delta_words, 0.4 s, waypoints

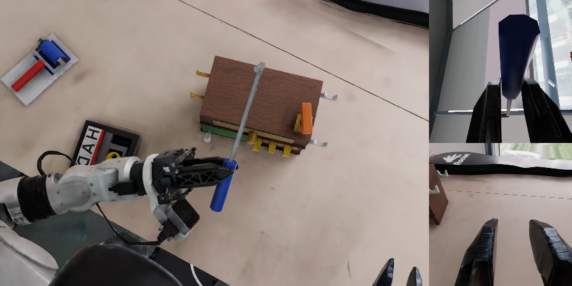R 251 691 -42, 33 21 92, 94 0 -34, 30. L 15 626 89, 91 -40 3, 34 81 48, 16. Camera 832, 0 98 19, 100 0 0

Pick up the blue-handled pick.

R right 0 tipaway 0 close 1 L left 14 down 6 away 3 tipaway 2 ccw 1 tipright 2 close 16
